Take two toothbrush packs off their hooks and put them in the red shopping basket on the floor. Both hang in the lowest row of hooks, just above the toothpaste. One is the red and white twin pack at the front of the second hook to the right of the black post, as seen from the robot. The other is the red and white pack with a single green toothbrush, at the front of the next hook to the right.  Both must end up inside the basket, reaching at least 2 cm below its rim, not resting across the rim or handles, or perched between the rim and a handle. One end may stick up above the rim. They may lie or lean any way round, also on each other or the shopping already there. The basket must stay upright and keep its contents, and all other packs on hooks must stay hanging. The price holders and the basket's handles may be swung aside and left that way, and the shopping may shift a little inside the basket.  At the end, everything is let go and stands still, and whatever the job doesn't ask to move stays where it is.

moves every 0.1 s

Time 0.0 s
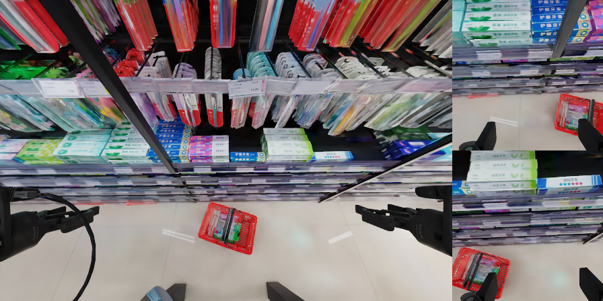C558 R606610273500587549600499502087 L403609271500587549600500502088

L511497506505500500476
L521494513510500500476
L540489524519500500477
L550487530523500501491
L562484535528500501500
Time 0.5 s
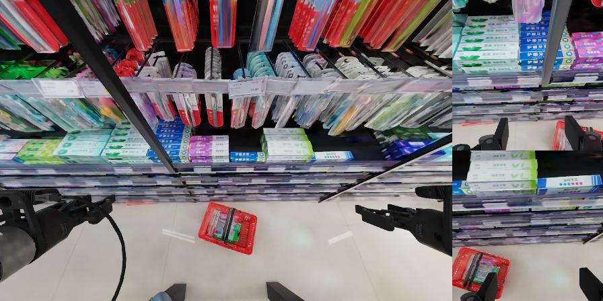C558 R606610273500587549600499502087 L414606278499576565600500502064

L564483536529500500500
L566482537530500500500
L565483537530500500500
L565483537530500500500
L565483537530500500500
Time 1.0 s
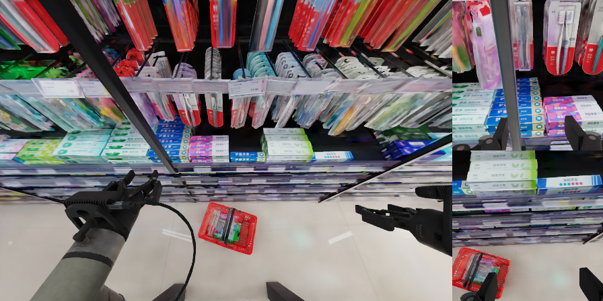C558 R606610273500587549600499502087 L446597296498533594600500502064

L559485544528500500500
L554486550526499500500
L538488555521499500500
L528491554516500500500
L513495542510500501500
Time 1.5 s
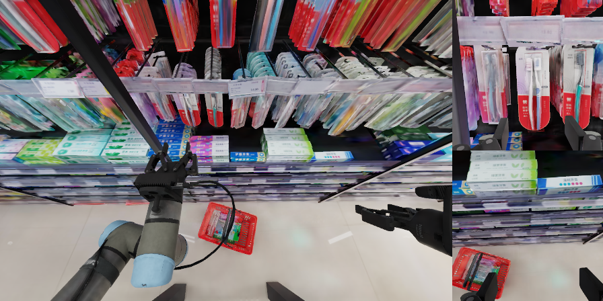C558 R606610273500587549600499502087 L466591319498499600600500502064

L510497530507500500500
L504498513503500500500
L502499506
hold
hold
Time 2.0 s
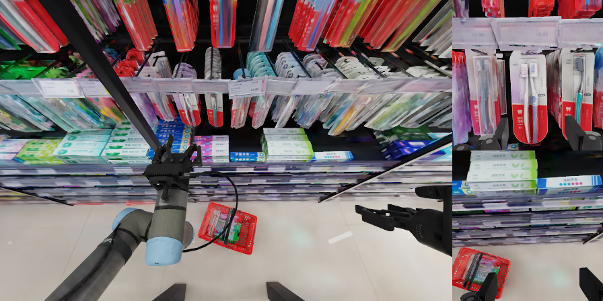C558 R606610273500587549600499502087 L467591324498495600600500502064

hold
L499497509
L499495518
L498492534499499500500
L498492541498499500500
L497490550
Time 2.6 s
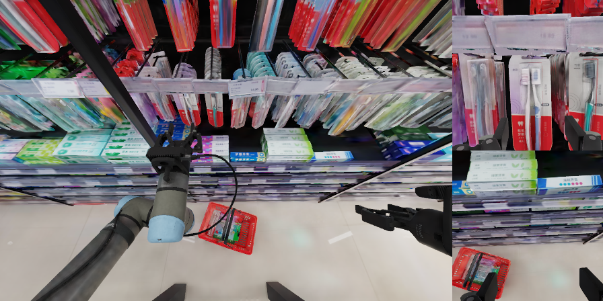C558 R606610273500587549600499502087 L467588336497496600600500503064

L498490551498500500500
L498492549
L498496543
L498500534
L498500527
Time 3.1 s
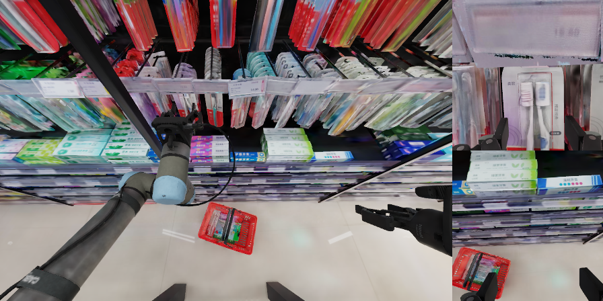C558 R606610273500587549600499502087 L466585355497498600600500503064

L499500519
L499500516
L500501509501500500460
L500500505501500500460
L500500501500500500460
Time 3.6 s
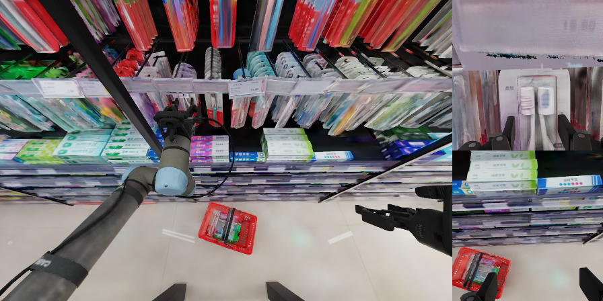C558 R606610273500587549600499502087 L465585360497497600600500503045

L500501501499500500460
L500501501500500500460
L500500501500500500460
L500500500500500500460
hold
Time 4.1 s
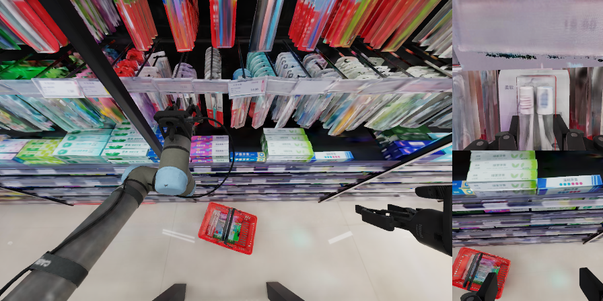C558 R606610273500587549600499502087 L465585360497497600600500503040

hold
hold
L501499494499500500490
L501498487497500500490
L501497481495500500490
L501497480494500500490
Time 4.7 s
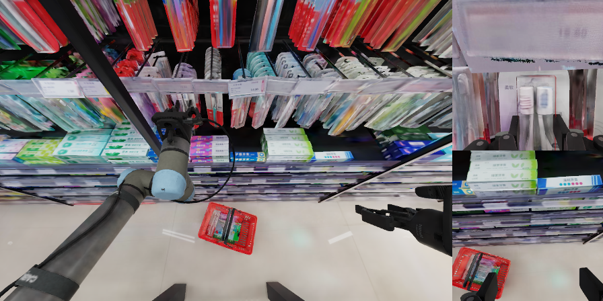C558 R606610273500587549600499502087 L466585356497500600600500503040

L502495480493500500490
L502494480493500500490
L502493480493500500490
L501493481493500500490
L501493481492500499490
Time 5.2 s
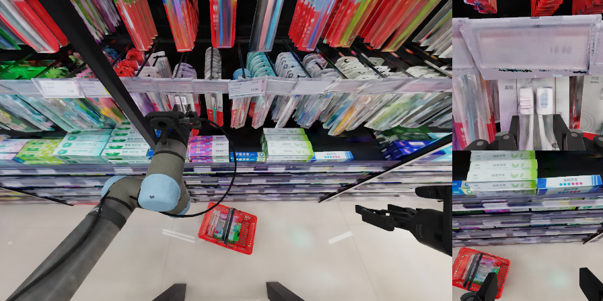C558 R606610273500587549600499502087 L466582347497513599600500503040

L502494480492500499490
L502495478492500499490
L502497476492500500490
L502503469491500500490
L503510463489500500490
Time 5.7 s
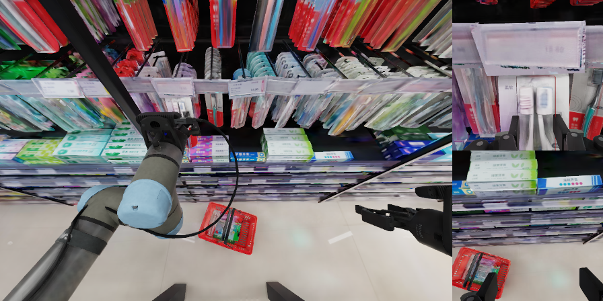C558 R606610273500587549600499502087 L467582336497527596600500503040

L505523456485501500490
L506533454481501500490
L510551456477502500490
L512562460474503500490
L514571464473504500490
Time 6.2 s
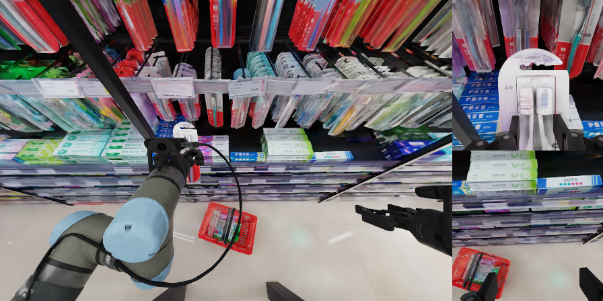C558 R606610273500587549600499502087 L470603316499557582600501500040

L513571465474504500490
L513573469476503500490
L512574473478503500490
L511577480480503501490
L509579484482503501490
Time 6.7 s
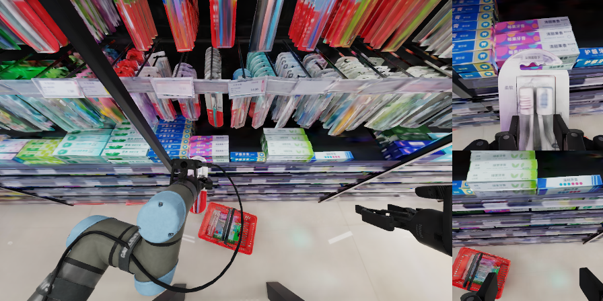C558 R606610273500587549600499502087 L476636304503582557600500495040

L508580489484503502490
L508580491485503501490
L508580492486503501490
L507580492486503501490
L507580492486503502490
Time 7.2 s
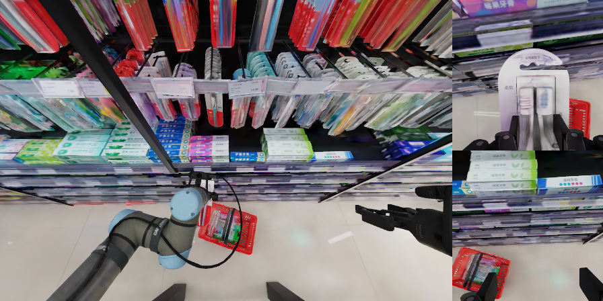C558 R606610273500587549600499502087 L479672300503593536600501490040

L507580493486503502490
L508580492487503501490
L507579493487503501490
L507580494488503501490
L506580495489502501490
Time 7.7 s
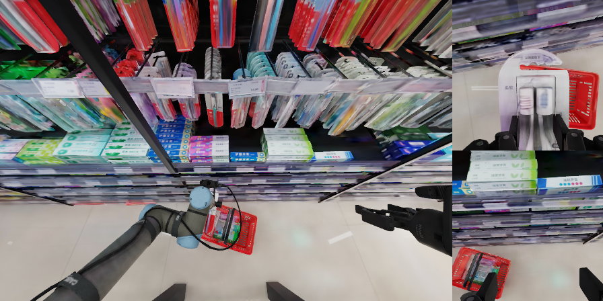C558 R606610273500587549600499502087 L482709296502599516599500486040

L506580496492502501490
L506579497493502501490
L506579499494502501490
L505579500495502501490
L505580500496502501490
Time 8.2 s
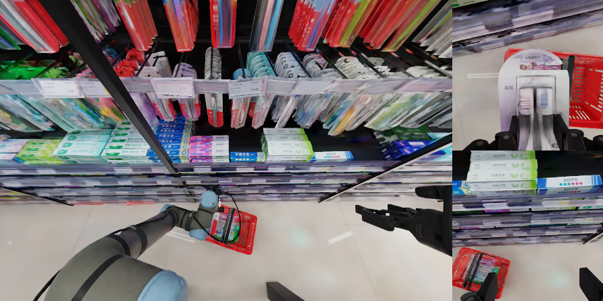C558 R606610273500587549600499502087 L484744295501600505599500483040

L505580500497502500490
L504579500497502500490
L504578500
L503569500498501501490
L504560500498501501490
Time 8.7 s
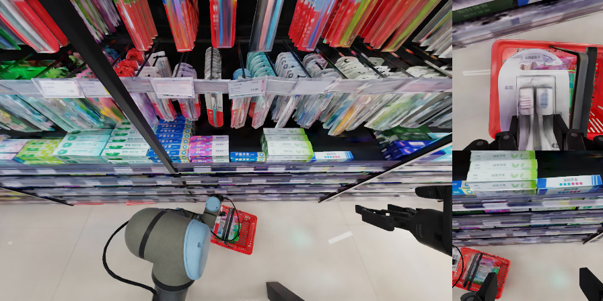C558 R606610273500587549600499502087 L486778295500600501598500481040

L503541501
L502529500
L501513500
L501507500
hold
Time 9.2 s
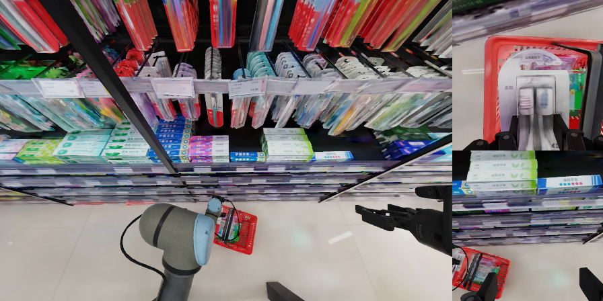C558 R606610273500587549600499502087 L486788295500600500598500480040

hold
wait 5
L498510501499498500490
L496520502499495500490
L494537503500490500490
L493545504500487500490
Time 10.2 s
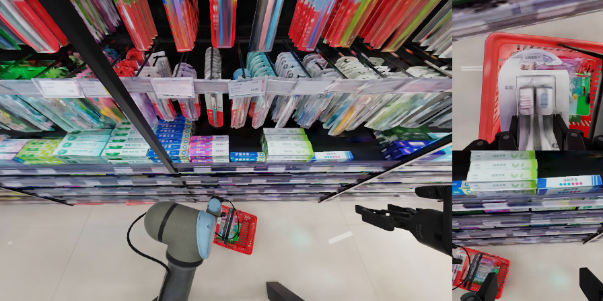C558 R606610273500587549600499502087 L485794296500600500599500486040

L494554502500481500490
L496556501500478500490
L499556498500475500490
L501554497500475499490
L505553496500477499490
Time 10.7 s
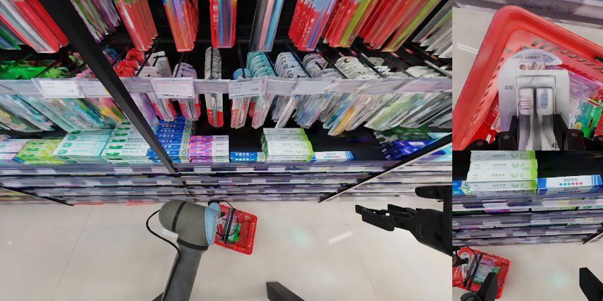C558 R606610273500587549600499502087 L484821296500600500597500523040

L508553495500479500490
L510551495500483500490
L511549494500486500490
L508544495500491500490
L506540497500494500490
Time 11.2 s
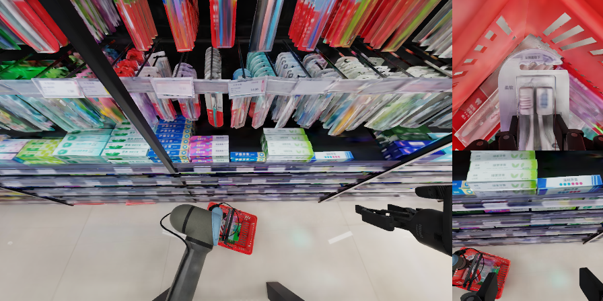C558 R606610273500587549600499502087 L488843294500600500589500545040

L501531498
L501525499
L500518498
L500515499
L500508499
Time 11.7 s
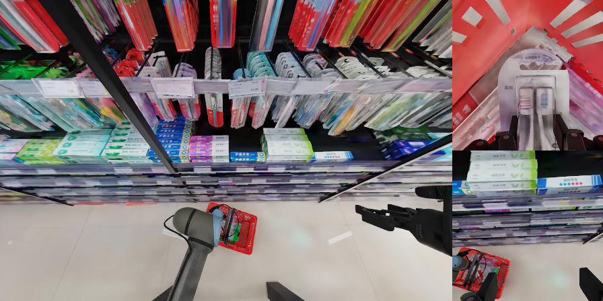C558 R606610273500587549600499502087 L488853293500600501589500546040

L500503500
hold
hold
hold
L500500500500500500518
